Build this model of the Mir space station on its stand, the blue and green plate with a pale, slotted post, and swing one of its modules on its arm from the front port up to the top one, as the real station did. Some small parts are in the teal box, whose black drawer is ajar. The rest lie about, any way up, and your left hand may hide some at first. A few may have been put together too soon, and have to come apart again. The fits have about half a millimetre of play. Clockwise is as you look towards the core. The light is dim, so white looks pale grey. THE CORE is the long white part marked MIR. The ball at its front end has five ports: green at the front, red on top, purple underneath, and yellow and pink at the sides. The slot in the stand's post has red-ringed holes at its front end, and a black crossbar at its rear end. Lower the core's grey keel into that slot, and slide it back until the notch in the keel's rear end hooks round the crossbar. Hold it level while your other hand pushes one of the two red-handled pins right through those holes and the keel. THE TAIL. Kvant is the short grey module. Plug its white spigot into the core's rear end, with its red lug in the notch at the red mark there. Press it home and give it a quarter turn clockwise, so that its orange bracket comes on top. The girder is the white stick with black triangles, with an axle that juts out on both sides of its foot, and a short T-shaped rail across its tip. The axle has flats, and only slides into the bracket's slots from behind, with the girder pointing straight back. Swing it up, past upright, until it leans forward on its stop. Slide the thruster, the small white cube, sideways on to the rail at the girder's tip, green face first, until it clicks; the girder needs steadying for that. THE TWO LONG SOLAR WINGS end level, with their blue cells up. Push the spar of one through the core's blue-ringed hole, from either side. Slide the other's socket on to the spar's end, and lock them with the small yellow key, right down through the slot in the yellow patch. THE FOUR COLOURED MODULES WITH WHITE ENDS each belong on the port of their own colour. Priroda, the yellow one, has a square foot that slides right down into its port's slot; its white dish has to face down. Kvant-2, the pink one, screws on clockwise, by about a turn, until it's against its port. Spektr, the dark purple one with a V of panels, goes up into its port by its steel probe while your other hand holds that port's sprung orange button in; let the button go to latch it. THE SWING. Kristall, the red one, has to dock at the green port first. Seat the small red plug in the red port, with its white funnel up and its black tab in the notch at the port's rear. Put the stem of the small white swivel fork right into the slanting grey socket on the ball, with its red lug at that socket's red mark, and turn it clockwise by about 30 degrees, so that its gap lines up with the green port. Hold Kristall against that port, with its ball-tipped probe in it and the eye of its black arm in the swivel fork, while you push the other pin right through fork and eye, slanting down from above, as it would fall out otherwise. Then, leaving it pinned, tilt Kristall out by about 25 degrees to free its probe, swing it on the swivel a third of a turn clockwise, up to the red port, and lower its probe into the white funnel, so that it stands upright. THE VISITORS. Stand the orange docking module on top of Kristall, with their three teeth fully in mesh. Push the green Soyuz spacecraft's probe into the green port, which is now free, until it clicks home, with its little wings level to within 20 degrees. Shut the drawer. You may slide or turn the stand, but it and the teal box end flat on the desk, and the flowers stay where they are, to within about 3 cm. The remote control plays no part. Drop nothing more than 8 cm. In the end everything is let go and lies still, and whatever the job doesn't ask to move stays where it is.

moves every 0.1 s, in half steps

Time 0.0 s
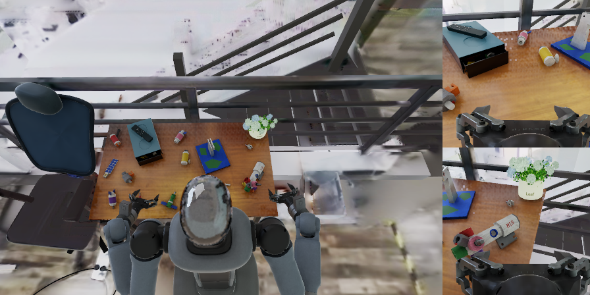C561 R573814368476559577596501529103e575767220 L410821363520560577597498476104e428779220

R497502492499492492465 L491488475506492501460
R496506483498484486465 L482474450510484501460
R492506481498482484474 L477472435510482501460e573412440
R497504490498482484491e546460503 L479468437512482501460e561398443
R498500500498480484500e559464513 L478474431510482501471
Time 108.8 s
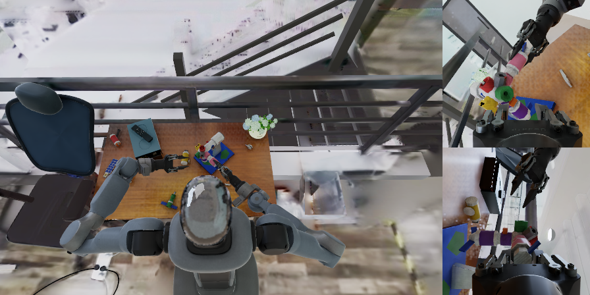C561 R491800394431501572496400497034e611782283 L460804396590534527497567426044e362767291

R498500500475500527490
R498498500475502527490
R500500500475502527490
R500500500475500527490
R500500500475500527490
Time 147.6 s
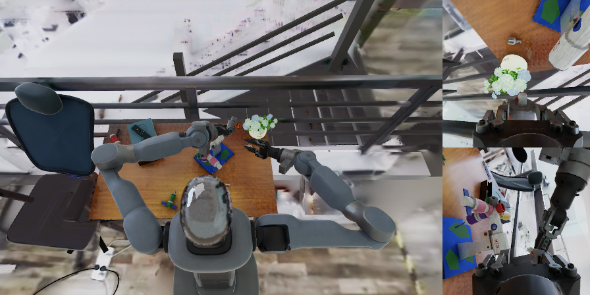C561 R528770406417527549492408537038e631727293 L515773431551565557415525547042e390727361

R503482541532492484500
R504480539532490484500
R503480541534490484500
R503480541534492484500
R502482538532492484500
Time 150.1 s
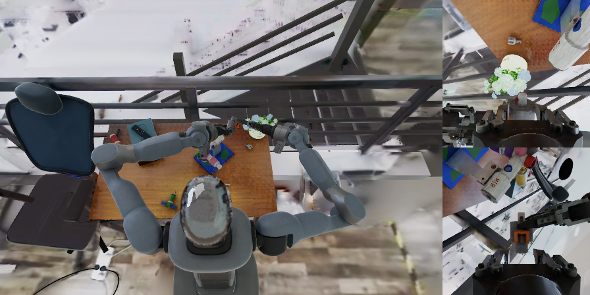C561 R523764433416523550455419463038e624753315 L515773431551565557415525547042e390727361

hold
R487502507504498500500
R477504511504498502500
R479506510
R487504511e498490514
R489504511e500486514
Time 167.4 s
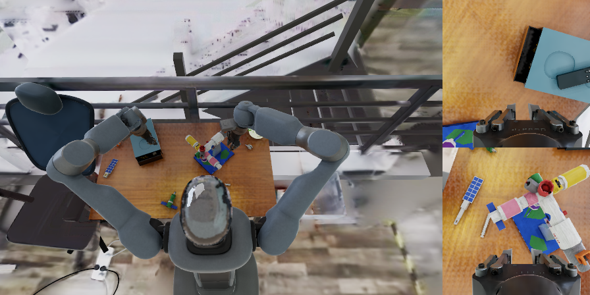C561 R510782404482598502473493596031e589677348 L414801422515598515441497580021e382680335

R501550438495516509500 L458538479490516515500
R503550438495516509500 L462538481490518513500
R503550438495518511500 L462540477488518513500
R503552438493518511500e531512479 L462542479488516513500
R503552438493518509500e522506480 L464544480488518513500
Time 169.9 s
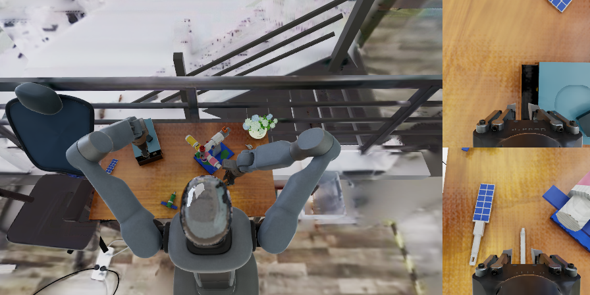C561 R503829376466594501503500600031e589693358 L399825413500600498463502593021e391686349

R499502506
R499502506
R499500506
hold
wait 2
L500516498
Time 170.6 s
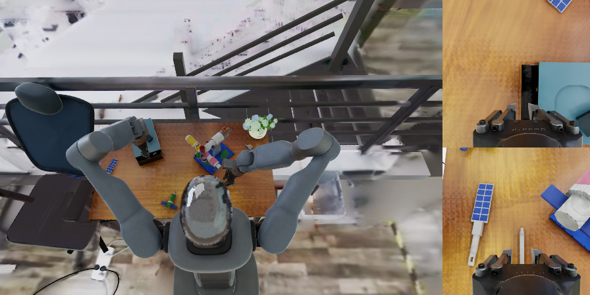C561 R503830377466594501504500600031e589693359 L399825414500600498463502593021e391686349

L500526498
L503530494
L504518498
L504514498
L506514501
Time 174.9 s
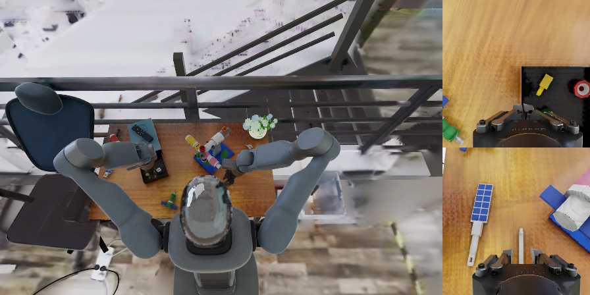C561 R503829377466594502504499600031e589693359 L411834384499600499464500593003e385682340

L515502457
L513502459
L512502463
L510502469e508488499
L505502478e512488503
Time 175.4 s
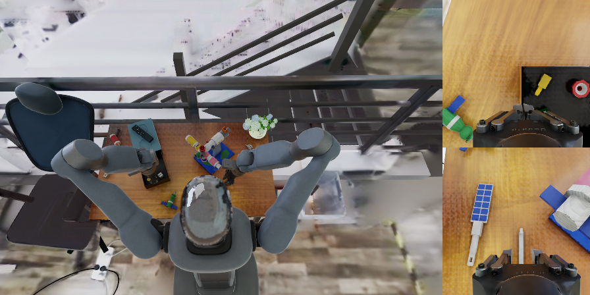C561 R503829377466594502504499600031e589693359 L413834378499600499464500593003e385680339

L504502480
L504502480
L505502478
L505502478
L505502478
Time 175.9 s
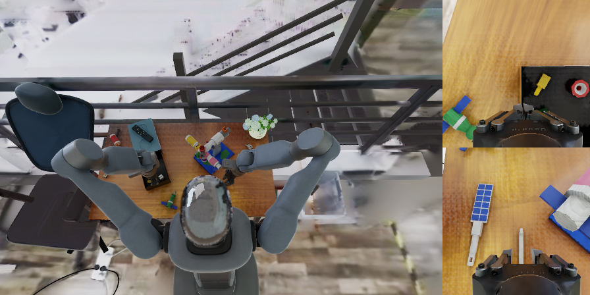C561 R503829377466594502504499600031e589693359 L414834376499600499464500593003e386679339

L505502478
L502502484
L501502488e506494501
L499502490e506494503
L499502490
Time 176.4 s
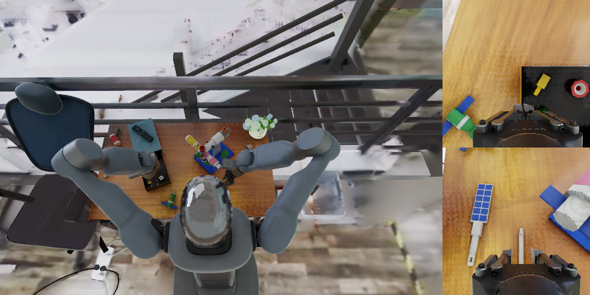C561 R503829377466594502504499600031e589693359 L415834374499600499464500593003e386679339

L499502490
L499502492
L499502492
L499502492
L499502492498498498517
L499502492498498498517
L499500494498498500514
hold
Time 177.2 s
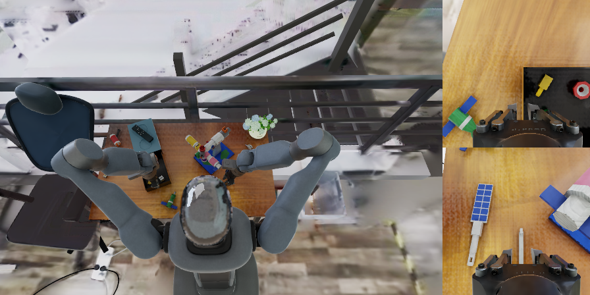C561 R503829377466594502504499600031e589693359 L415834373500600498464501593019e386678338

hold
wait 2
L500474502
L500450502
L501444512
L504448521
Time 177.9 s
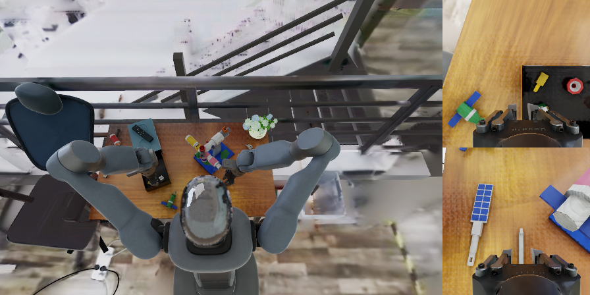C561 R503829377466594502504499600031e589693359 L415827374500600498464502593019e387674334

L509466545500500500530
L514480570502500500530
L509492557502500500521e537494530
L510492555502500500506e540496533
L507494557
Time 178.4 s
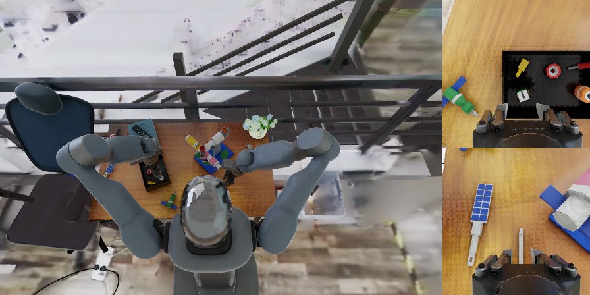C561 R503829377466594502504499600031e589693359 L419821387500600498464502593049e395671339

L511492564
L507496541
L504498533
L505498529
L506496533e526500519
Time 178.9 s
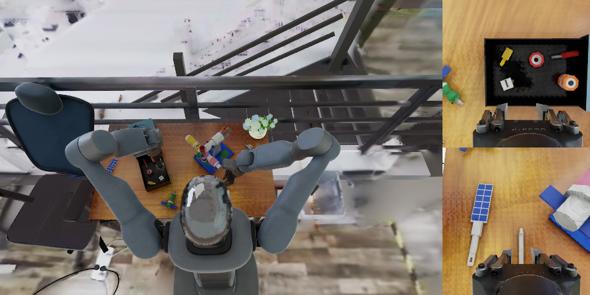C561 R503829377466594502504499600031e589693359 L421820396500600498464502593049e399672344

L505496527e526498517
L500498520
L496500516
L498500514
L502500514
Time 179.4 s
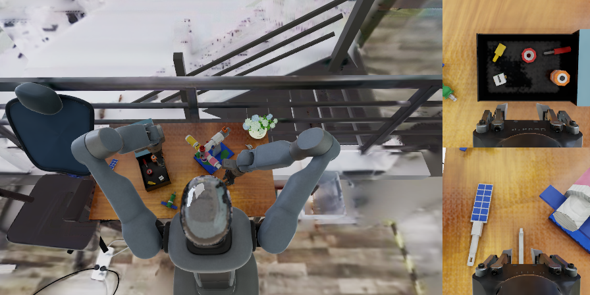C561 R503829377466594502504499600031e589693359 L422819400500600498464502593049e403672346

L504500515
L503500512
L501500510
L501500506
hold
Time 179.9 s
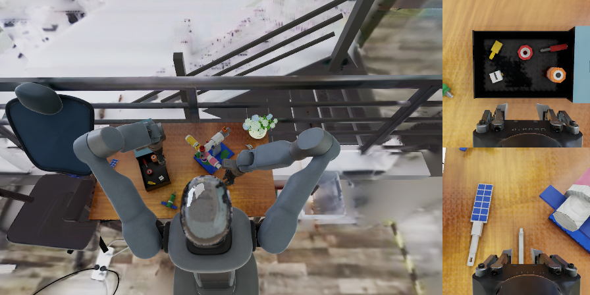C561 R503829377466594502504499600031e589693359 L422819403500600498464501593049e404673347

hold
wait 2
R498506500 L497490494498514498494
R496510500 L493480487499530494494
R494512499 L485474486499534492500
R494512499 L484476480497532492500
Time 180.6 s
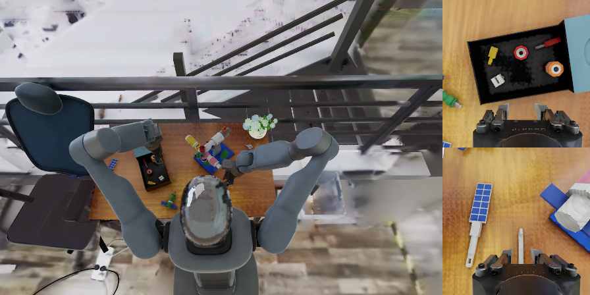C561 R502831377466594502504499600031e588694360 L422815400504600497484504599044e402671344

R494512499 L486476482497532492500
R494512499500502500500 L488476482499534492500
R494512499 L486478484499534494500
R496512500 L486480482499534492500
R496512500 L488496484499532492500
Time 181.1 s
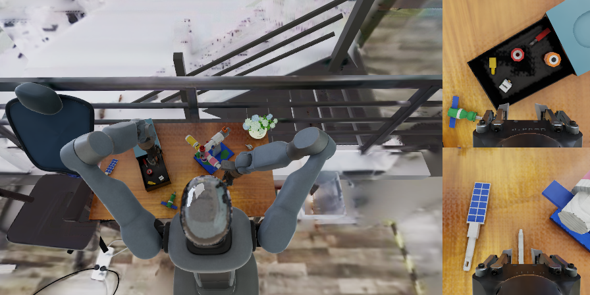C561 R501834378466594502505499600031e587696361 L420810396510599493517506598044e398669340

R494512499 L485510488499532492500
R494512499 L489522487497534492500
R496510500 L487528486497532494500
R496510500 L487528486497534494500
R496510500 L489528489499534492500e473530507
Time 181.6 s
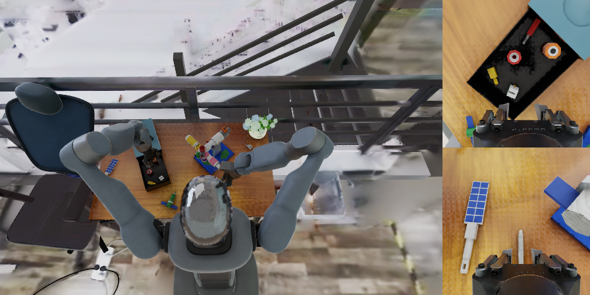C561 R500836378466594502505499600031e585698363 L417815392513598486548506588044e395674342

R496510500 L491528489499532490500e467534504
R496508500 L495526489497534490500
R496508500 L493526491497534492500
R496506500 L493526491499534490500e467538504
R496506500 L497530492501520494500e466538500
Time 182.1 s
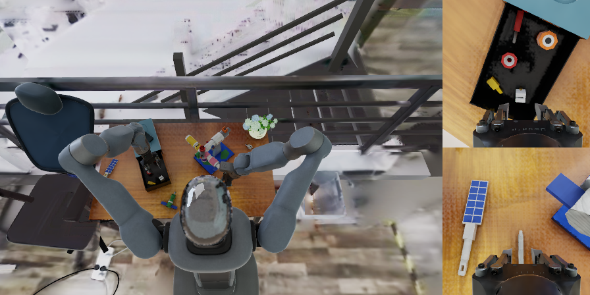C561 R500838378466594502505499600031e585699364 L415821389515597480572503570044e389681343

R496504500 L505530495500506496500
L509524495
L503520494
R498502498 L500516496500502500500
L500514496e486516498
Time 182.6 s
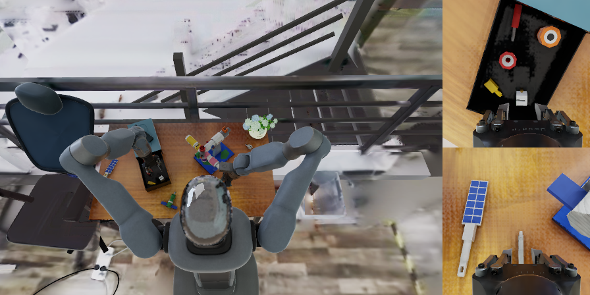C561 R499839378466594502505499600031e584700364 L416827387515597480574503567044e387686345

L502512498e484516498
R500502500 L502512498
L500512498500502498500
L500510498
R500502498502500500469 L500506500
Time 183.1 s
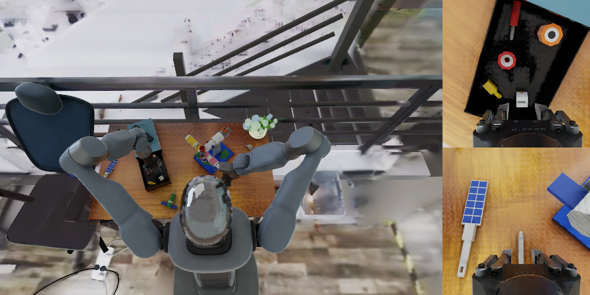C561 R499839378466594503505499600026e584700364 L416830387516597479575502566044e385689345

R500502498502500500469
R500500496500498500480e492494501
R500500498500500500494e492494501
R502500498498500500493
R502500498498500500493
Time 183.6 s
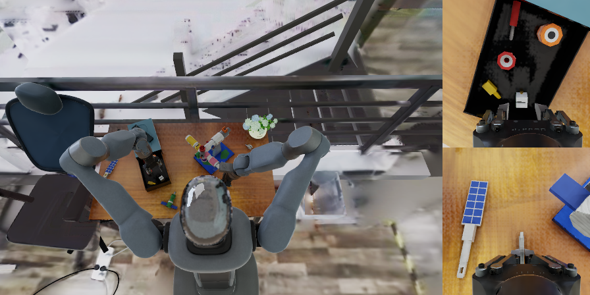C561 R499839378465594503505499600007e583700365 L416830387516597479575502566044e385689345

hold
hold
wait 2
L502516496
L507528493
L507530491
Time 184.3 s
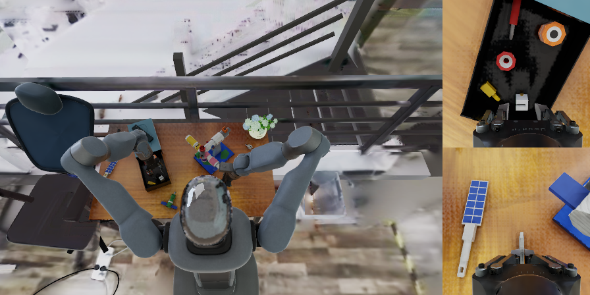C561 R499839378465594502505499600008e583699365 L417833387516597480575501566044e385690346

L507524493
L505514495
L504512496
L504512498
L504512496
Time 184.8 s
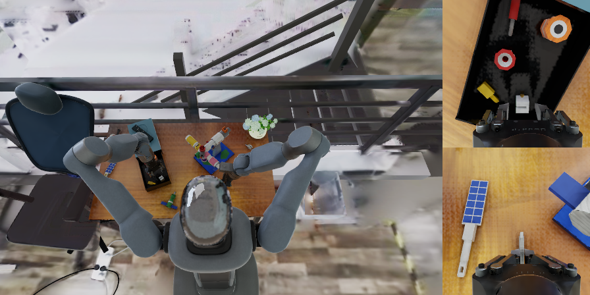C561 R499839378466594502505499600008e583699365 L418837385516597479575501566044e385693348

L502510498
L502510498e515498512
L502510498e516496514
L500508496
L498506496498500500460
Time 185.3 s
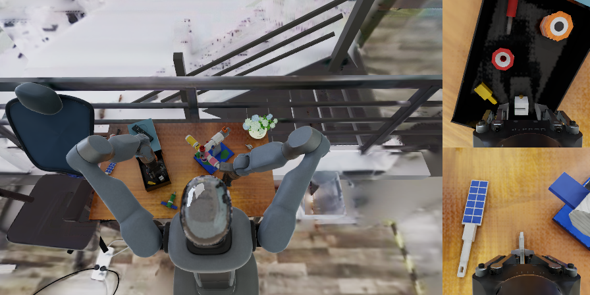C561 R499839378466594502505499600008e583699365 L419840385516597480575501566044e387693350

L498502498500500500460
L498500500500500502467
L498500498500500502479
L498500498500500502479
L498500498500500500479
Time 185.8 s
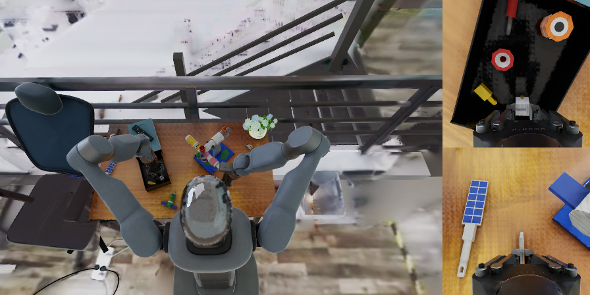C561 R499839378466594502505499600008e583699364 L419840385516597480575501566022e387693349

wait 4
R500470500 L498470498
R500440500 L498440498
R496454502 L502426504500498498490
R496484498 L500430502498494498490
R500500496 L495458507499482490490
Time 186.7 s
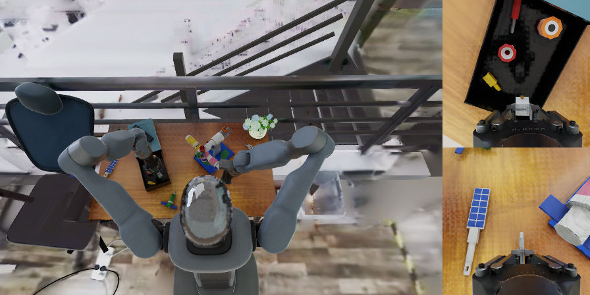C561 R499831378466594503505499600008e585694361 L418827385518596479573501568022e386686344

L492482515500472482490e450524464
L482498516498466482490e440540463
L487496523498468480490
L489496523498468480490
L485496522498466482490e452546462
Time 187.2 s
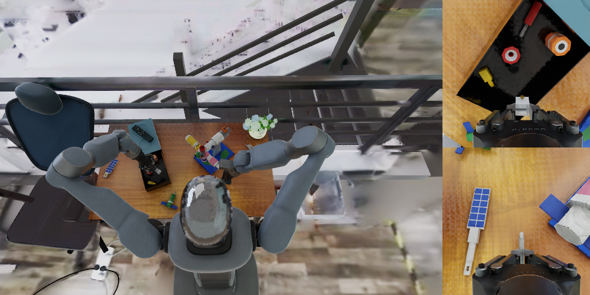C561 R499831378466594502505499600008e585694361 L416824390541590487548490587022e373693334

Re490492501 L484498518496466483490e449550456
Re490490503 L488496521496466481490
L489494523496468481490
L486496520496468481490
L484496520496466483490e467544458
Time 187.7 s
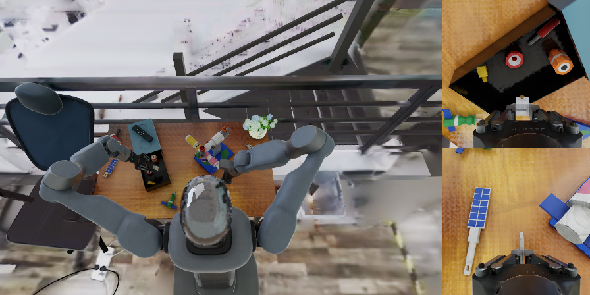C561 R499831378466594502505499600008e584693362 L413823395558582499518488598022e364703326

L484496520494466483490e465548454
L490494521494466481490
L488496521494466483490
L486498518494466485490
L486496520494466485490
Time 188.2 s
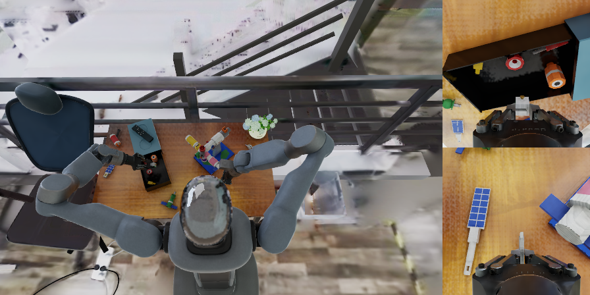C561 R499831378466594502505499600008e584693362 L411822399567573513489493599022e359710317

L488496521492466483490
L488496519492466483490e485528470
L486496520492468485490e488526468
L490494519490468485490
L490494521490468485490
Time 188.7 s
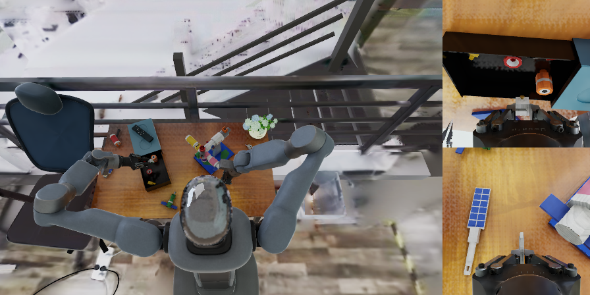C561 R499831378466594502505499600008e584693362 L406821405571564530456506590022e356716310

L490496519490468483490
L490496517488468482490
L490496517488468484490
L490494519488468484490
L492492519488468482490
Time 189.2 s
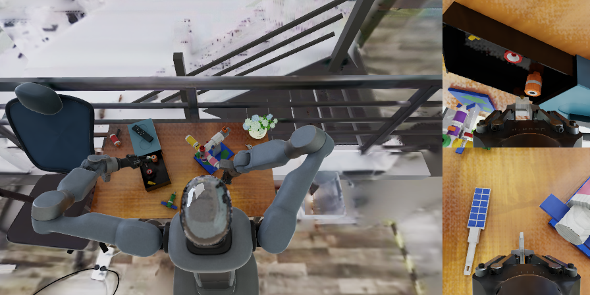C561 R499831378466594502505499600008e584693362 L403820410568558545433523571022e354719304

L491492521488470482490
L492494517486470484490
L490494517486470484490e495516475
L494490519486470482490e497516477
L492492519486470482490
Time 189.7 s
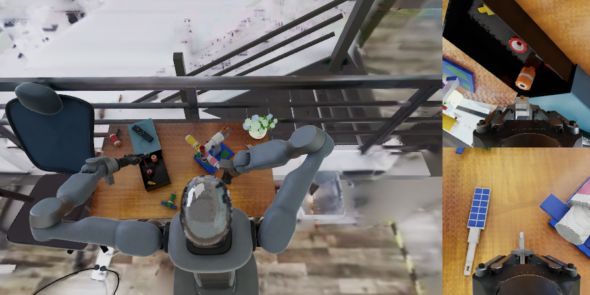C561 R499831378466594502505499600008e584693362 L399819415562555556421542545022e353722299

L492494517486472482490
L492496515486474482490
L494496513487478486490
L497496512491484489490
L501494508497492494490
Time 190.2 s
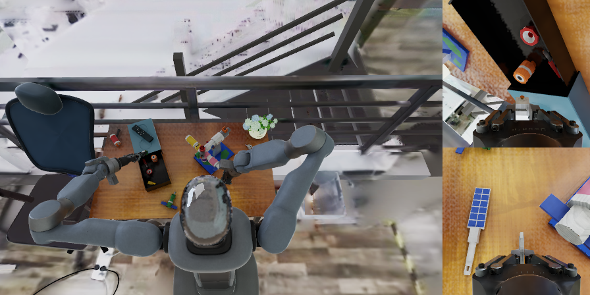C561 R499831378466594502505499600008e584693362 L396818419556554563420555524022e353723297

L499496508495492493490
L497496508493488491490
L497496510493486491490
L497496510491486489490
L501494508495492493490
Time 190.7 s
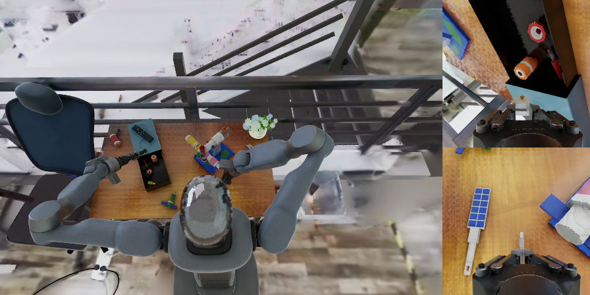C561 R499831378466594502505499600008e584693362 L395818421553554565423562512022e353723297

L502496504
L504496502
L504494502
L504494502
L502494502
L502496504
L502496504
L502496504
L502496502
L502496502
L502496502
L502496502
L502496502
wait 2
L495498509493490491490
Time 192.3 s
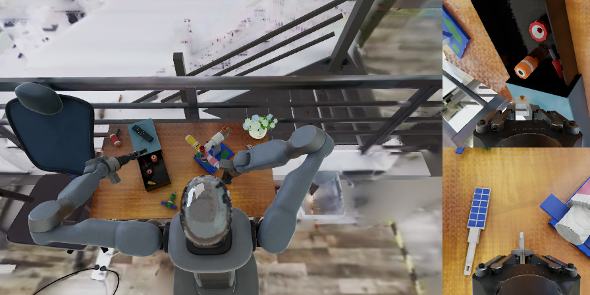C561 R499831378466594502505499600008e584693362 L395817421553554566424564509022e353723297

L490496517486478482490
L486498518484474482490
L486502515482474482490
L491502505482474480490
L493504495482474480490
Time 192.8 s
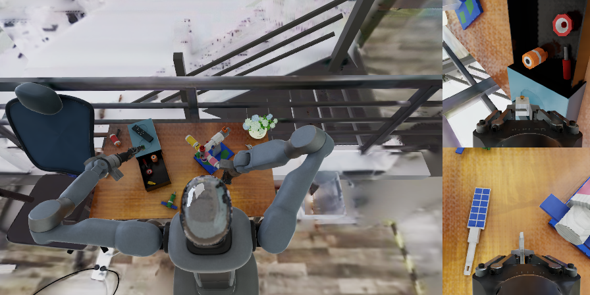C561 R499831378466594502505499600008e584693362 L392817425547555569436575485022e353723297

L494506483482476478490
L494506479485476476490
L493506477485476476490
L495506477482476478490
L494504479483478476490
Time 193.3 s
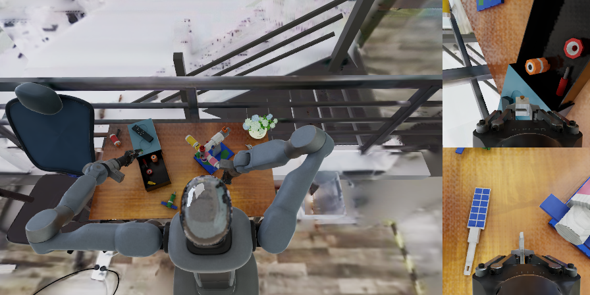C561 R499831378466594502505499600008e584693362 L389819420543556571462582458022e352726289

L496504479485478474490
L491508477485476476490
L493506477485476476490
L495504477487478474490
L495506477487478472490
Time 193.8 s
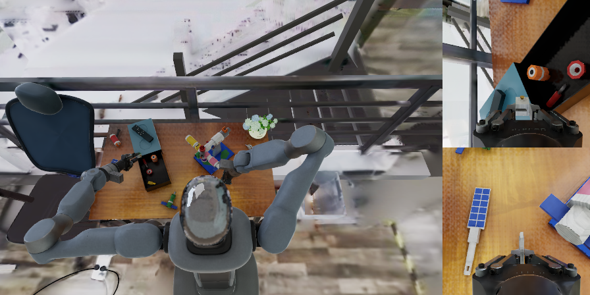C561 R499831378466594502505499600008e584693362 L387820415541556572489581443022e352729283

L493508477487478472490
L493510477487478474490
L491510475487478472490e502498480
L493510473487478472490e502494480
L491514471487478472490
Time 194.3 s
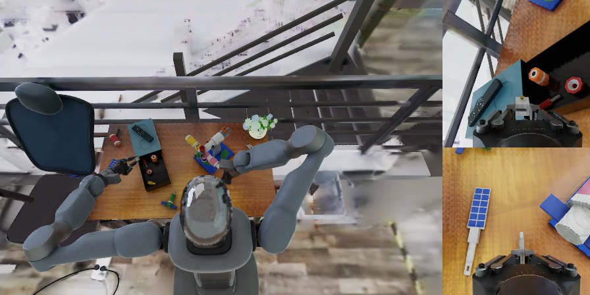C561 R499831378466594502505499600008e584693362 L385821409540553575526572436022e353730276

L493514471489478471490
L493512473491478471490
L494514469489478471490
L494514469489478471490
L493514471491478471490
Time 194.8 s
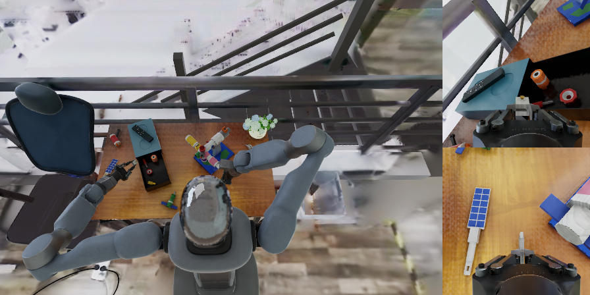C561 R499831378466594502505499600008e584693362 L382822404537548580557556440022e354732270

L496516469494478469490
L496514469496478469490e504494486
L493514471495478471490e503492488
L493512471495478471490
L493512471498478470490
